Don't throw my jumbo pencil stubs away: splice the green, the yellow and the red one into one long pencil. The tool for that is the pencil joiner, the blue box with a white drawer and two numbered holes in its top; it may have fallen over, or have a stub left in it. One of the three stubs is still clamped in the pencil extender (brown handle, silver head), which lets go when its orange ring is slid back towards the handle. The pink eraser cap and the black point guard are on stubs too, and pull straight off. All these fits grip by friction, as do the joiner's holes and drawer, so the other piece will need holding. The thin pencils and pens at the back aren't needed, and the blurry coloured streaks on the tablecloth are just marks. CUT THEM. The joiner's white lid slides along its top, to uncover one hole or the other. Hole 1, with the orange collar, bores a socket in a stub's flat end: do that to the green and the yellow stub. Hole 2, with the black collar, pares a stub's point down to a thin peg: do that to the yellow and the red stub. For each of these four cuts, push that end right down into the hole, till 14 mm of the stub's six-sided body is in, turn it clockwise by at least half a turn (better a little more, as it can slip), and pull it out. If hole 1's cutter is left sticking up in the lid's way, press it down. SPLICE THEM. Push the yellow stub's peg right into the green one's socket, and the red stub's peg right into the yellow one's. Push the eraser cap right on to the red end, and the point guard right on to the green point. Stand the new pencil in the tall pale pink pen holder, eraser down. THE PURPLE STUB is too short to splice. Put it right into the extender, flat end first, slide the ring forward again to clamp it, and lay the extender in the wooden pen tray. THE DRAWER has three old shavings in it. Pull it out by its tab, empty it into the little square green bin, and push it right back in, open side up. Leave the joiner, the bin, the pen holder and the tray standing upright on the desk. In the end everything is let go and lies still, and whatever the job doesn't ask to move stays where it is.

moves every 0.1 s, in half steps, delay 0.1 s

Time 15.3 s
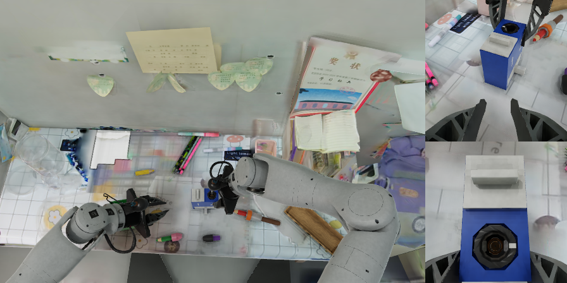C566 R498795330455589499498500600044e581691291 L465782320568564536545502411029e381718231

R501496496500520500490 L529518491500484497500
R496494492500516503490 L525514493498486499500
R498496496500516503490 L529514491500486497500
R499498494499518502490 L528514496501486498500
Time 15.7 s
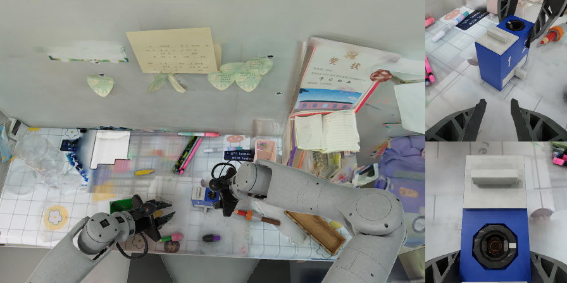C566 R499795329455589506512500599044e584692289 L470785320564564543555502416029e385723227

R499496494500518500490 L530518489500484497500
R498496496502516501490 L526512494500486497500
R496494495500516503490 L526514492500486497500
R499496494499518502490 L526514494502484497500
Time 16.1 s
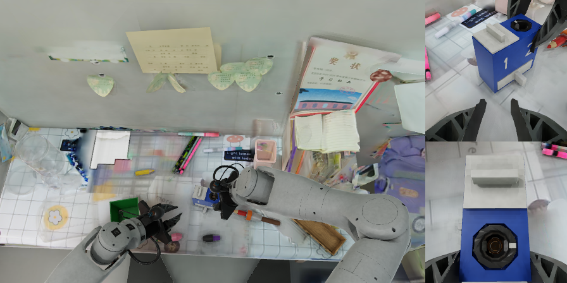C566 R500795328457589512525500597044e587694287 L474788319559563551564502423029e389728224

R498496496499518502490 L530516492501484496500
R496496495502516501490 L527514493500486497500
R498496496502514501490 L524512495501488498500
R496496495500512503490 L524512495502488497500
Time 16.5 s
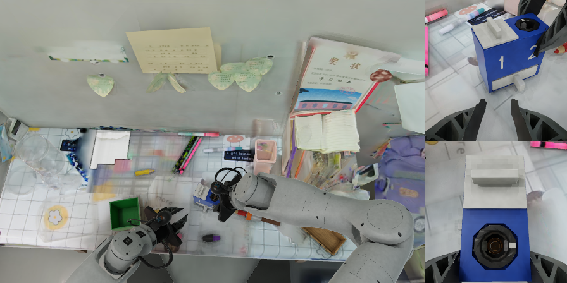C566 R501795328459589517537500593044e589696285 L478791319554562558572502431029e395734220

R496496499500512503490 L524512495501488496500
R497496498500510500490 L519512494500490497500
R497496498500508500490 L515510496501492498500
R496496499500508503490 L515510496501492498500
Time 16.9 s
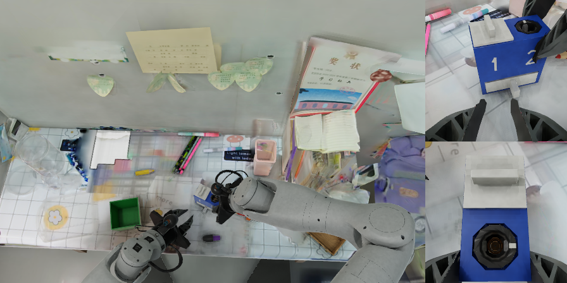C566 R501795327460589520545500589044e590698283 L482793318550560563577502437029e400737217

R497496500500508503490 L515508496500492497500
R497496500 L510504497
R496496502 L507504497501496498500
R496498502 L507506500501494498500
